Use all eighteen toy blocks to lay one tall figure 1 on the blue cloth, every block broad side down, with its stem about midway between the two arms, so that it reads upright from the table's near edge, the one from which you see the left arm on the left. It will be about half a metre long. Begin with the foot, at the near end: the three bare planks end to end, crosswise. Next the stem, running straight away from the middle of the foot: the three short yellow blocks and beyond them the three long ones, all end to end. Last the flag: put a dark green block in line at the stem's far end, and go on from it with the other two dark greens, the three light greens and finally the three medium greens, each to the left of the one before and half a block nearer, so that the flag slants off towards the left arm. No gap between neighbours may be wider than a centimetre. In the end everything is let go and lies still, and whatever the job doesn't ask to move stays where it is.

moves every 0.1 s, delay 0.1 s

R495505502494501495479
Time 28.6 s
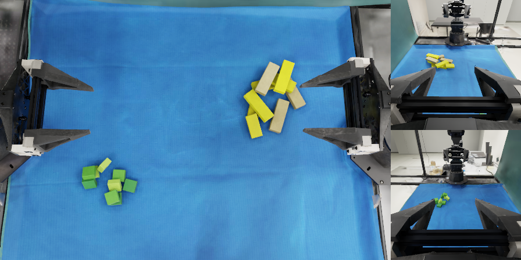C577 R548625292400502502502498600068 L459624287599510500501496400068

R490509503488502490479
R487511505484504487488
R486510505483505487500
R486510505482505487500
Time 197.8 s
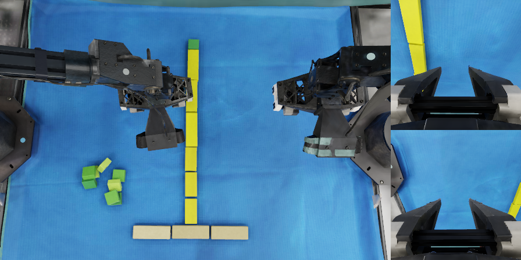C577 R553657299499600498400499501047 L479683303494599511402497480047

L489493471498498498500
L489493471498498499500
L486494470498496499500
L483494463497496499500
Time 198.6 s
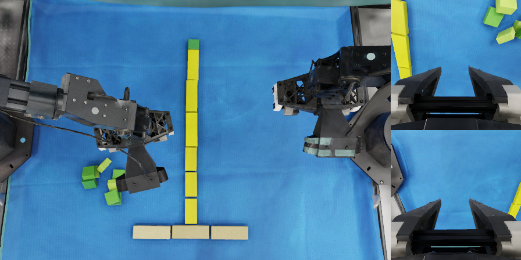C577 R553657299499600498400499501047 L470680282495600506404497472047

L487496471498498500500
L487496471498498500500
L485496470497496500500
L482495463497496500500
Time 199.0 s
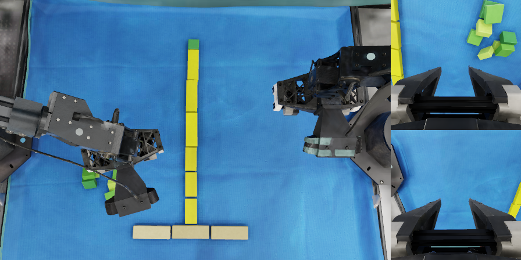C577 R553657299499600498400499501047 L466679271495600504405496468047

L487496472498498499500
L487498472498498500500
L487499473497497500500
L486499470497497500500
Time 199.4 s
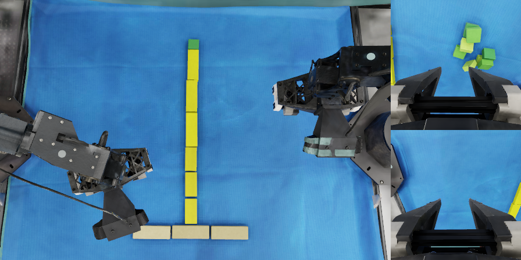C577 R553657299499600498400499501047 L461678261495600502407496464047

L487499473
L492499482
L496505489499499500500
L498509494
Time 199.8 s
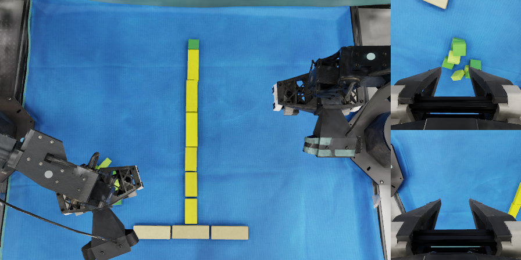C577 R553657299499600498400499501047 L458678253495600500407495463047

L498511495
L497512496
L497513496
L497513497499499501500
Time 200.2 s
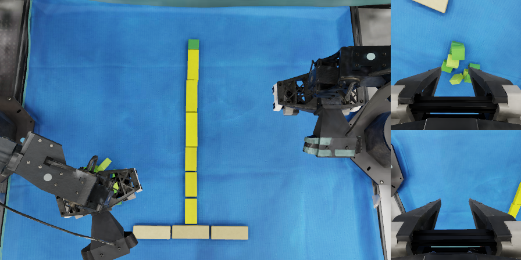C577 R553657299499600498400499501047 L458681252496600500407496463047

L497512497
L497512497
L498510497
L498507498
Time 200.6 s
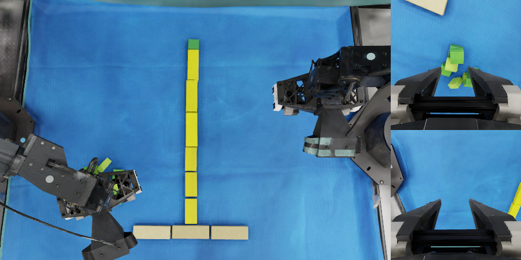C577 R553657299499600498400499501047 L457683251497600499408496462047

L498506499
L498505500
L498505500
L498504499
L499503499
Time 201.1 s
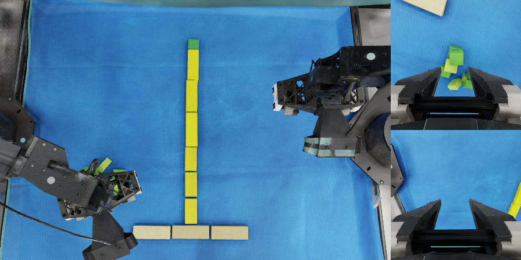C577 R553657299499600498400499501047 L457684251496600499408496462047

L499502500
hold
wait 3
L499506499501500499500
L498512499502500498500
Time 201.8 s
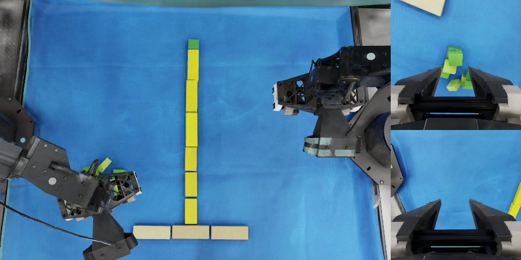C577 R553657299499600498400499501047 L457685251496600499408496461047

L497511499
L498510499
L499510500
L499510501
